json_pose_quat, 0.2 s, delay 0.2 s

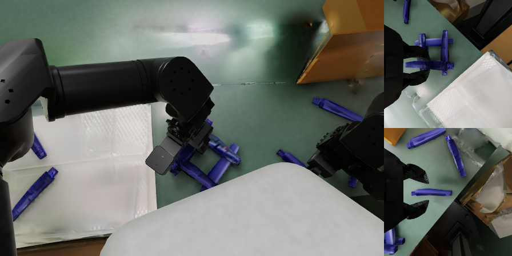R 247 -314 41, 1 1 -100, -62 78 0, 56. L 347 -6 75, 0 0 -100, 71 71 0, 31. Camera 144 21 869, 30 -4 -95, -13 -99 0
{"right": {"position": [0.247, -0.314, 0.041], "rotation": [0.007, -0.331, 0.944, 0.002], "gripper": 0.056}, "left": {"position": [0.347, -0.006, 0.075], "rotation": [0.002, 0.382, 0.924, 0.002], "gripper": 0.031}}

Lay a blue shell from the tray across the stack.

{"right": {"position": [0.245, -0.315, 0.014], "rotation": [0.004, -0.330, 0.944, 0.002], "gripper": 0.053}, "left": {"position": [0.346, -0.006, 0.056], "rotation": [0.001, 0.383, 0.924, 0.002], "gripper": 0.000}}
